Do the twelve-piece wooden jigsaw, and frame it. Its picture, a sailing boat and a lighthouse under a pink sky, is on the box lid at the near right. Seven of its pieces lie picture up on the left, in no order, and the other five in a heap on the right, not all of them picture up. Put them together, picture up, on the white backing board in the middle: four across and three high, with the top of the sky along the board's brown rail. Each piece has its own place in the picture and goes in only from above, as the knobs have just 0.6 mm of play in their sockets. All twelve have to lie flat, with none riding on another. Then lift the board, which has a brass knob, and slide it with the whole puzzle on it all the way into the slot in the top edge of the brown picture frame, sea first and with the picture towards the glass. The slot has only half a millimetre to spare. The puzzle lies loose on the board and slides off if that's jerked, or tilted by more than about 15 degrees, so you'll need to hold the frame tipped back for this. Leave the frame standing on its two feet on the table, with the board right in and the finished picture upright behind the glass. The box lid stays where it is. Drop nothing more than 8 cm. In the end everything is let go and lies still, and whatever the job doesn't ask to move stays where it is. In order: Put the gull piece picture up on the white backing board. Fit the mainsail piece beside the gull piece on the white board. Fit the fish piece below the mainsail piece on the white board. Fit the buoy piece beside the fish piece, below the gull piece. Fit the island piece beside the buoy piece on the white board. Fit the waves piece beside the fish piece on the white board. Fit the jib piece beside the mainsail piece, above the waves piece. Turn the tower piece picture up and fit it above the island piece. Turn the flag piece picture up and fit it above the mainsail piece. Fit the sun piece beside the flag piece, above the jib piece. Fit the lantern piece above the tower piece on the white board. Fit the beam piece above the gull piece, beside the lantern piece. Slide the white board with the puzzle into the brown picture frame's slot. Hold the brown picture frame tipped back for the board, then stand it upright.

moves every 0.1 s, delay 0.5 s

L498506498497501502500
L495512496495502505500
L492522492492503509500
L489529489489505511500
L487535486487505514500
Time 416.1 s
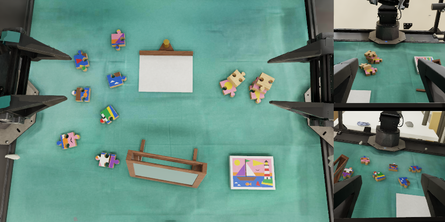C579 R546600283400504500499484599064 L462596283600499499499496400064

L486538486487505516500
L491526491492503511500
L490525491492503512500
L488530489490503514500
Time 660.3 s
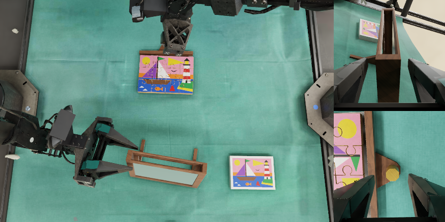C579 R501657332469595501503500600036 L485639251598500483484464408043

R499512501500499499495
R499509501
R499508501
R499508501
R499508501
R500508500
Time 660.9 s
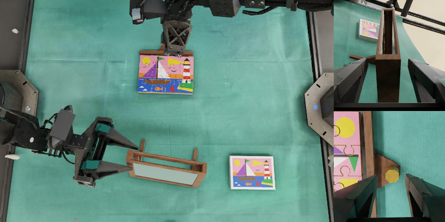C579 R501660332471596500502500600028 L485639251598500483484464408043

R501507500
R501505499
R502504499
R502503499
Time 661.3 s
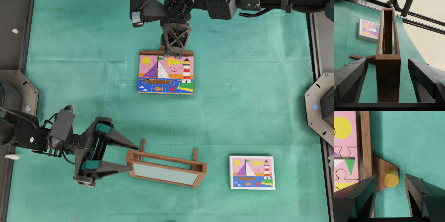C579 R501663332471596501502500600028 L485639251598500483484464408043

R502503498
R502502498
R503502499
R501502499
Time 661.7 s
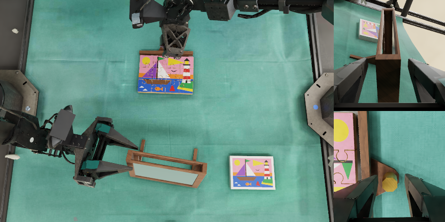C579 R500664332470595501502499600028 L485639251598500483484464408043

R501501500
hold
hold
hold
hold
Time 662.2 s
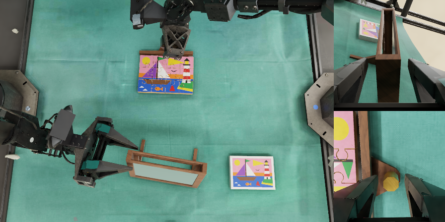C579 R501664332471596501502500600028 L485639251598500483484464408043

R500500500500500500472 L500500501500500500460
R501500500500500500472 L500500500500500500460
R501500501500500500485 L500500500500500500472
R500499500500500500485 L500500500500500500477
R500499500500500500485 L500500500500500500477
L500501500500500501477
R500498500501500501490 L501499504495500501490
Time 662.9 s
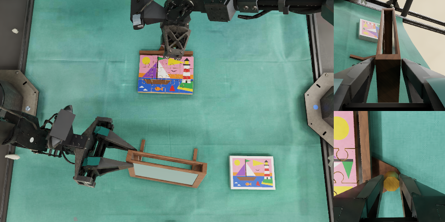C579 R501664332471596500502500600015 L485639251598500483484464408024

R499495501 L502497509491500502490
R499492500 L503496513487500503490
R499487500 L502496516486500503490
R501480499 L501497518484500503490
R501473499 L501497520483500504490
R505466498500503502490 L502499522482500504490
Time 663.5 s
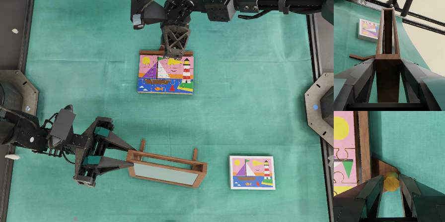C579 R501664332470595501502500600016 L486638252598499483484461410024

R508462497500506503490 L502499523481500504490
R516464494500509503490 L502501524481500505490
R521467493500511503490 L502502523481500505490
R524470491499511503490 L502504524480500505490
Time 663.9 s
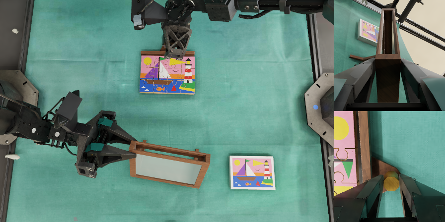C579 R502663331472596500501500600016 L487637257598499483485443419024

R524473491500511502490 L501506524480500505490
R518476490500509502490 L501509523480500505490
R511479487500506502490 L502510522480500505490
R503484490501503502490 L502510522481500504490
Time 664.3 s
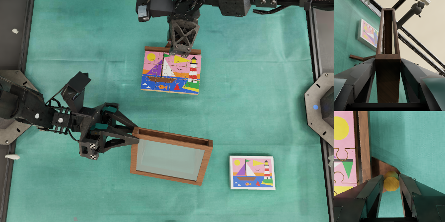C579 R508654329472596501512502599016 L489636265598499482488424436024

R499489493 L503510521482500504490
R497492495 L503511519483499504490
R497491498 L503511518484499504490
R496491498 L502509513490499503490
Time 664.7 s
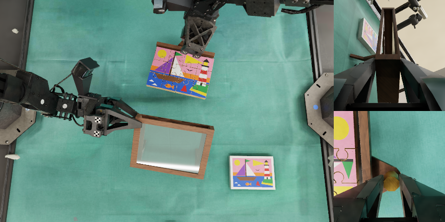C579 R516648327472596504524503597016 L489638272598500482493409459024

R496491497 L502508510492500502490
R496493497 L501507509492500502490
R497495499 L501507509492499502490
R498497500 L501506507494499501490
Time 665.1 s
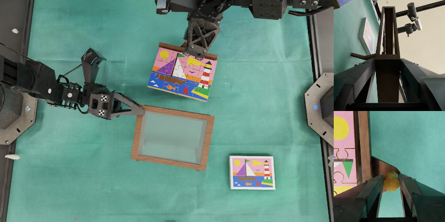C579 R517648326473596504525503597016 L490642279598501482497402481024

R499498501 L501506507494499501490
R499498501 L501506507494500502490
R498498501 L501506507494500502490
L501504505496500501490
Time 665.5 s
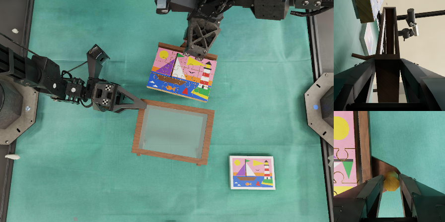C579 R516646325471596505524503597016 L491644282598501482500400491024

L500503503
R499498501 L499502502
L500501502
L500501502
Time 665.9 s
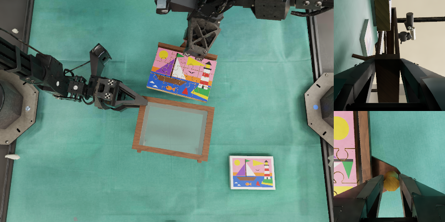C579 R516646325471596505524502597016 L491646284598501482501400499024

L500501502
hold
hold
hold
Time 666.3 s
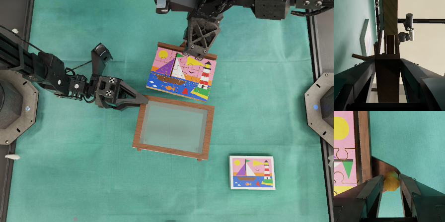C579 R516646325471596505524502597016 L492646284598501482501400501024

R501501499
R503501498499499500490
R503501498
R503501499
R503503499
R504504499
R503504500
R503503500
R502502500
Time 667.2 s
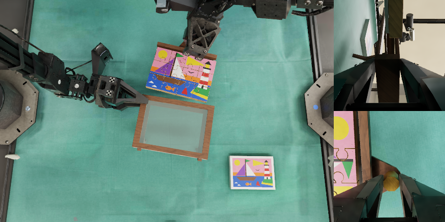C579 R516645324470595504524503597016 L492646284598501482502400501024

hold
hold
hold
hold
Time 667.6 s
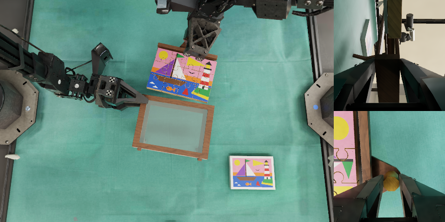C579 R516646324471595504523503597016 L492646284598502482502400501024

R500501500
R500501500
R499502496
R497501493500499500490
R496501490500497499490
R495500489500497500490
R495501487500497499490
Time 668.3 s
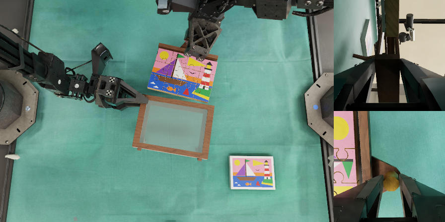C579 R517646324471596504524503597016 L492646284598502482502400501024

R495501487500497500490
R496501490
R496500490500497500490
R496501489
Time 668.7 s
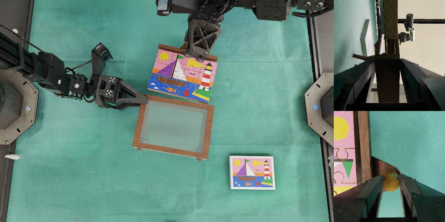C579 R516646323471596503522503597016 L492646284598502482502400501024

R496501489
R496501488500497499490
R496501487500497499490
R496500489
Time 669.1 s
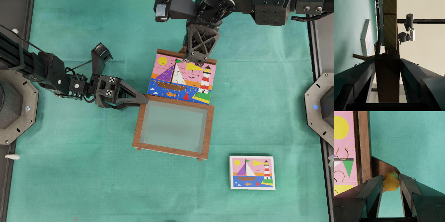C579 R515646321470595503520503598016 L492646284598502482502400501024

R496500490
R497500494
R498500496
R498500496
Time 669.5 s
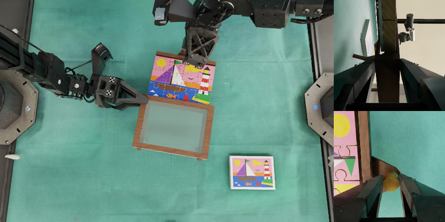C579 R515646319471596503519503598016 L492646284598502482502400501024

R498500496
R498500496
R498500497
R498501497
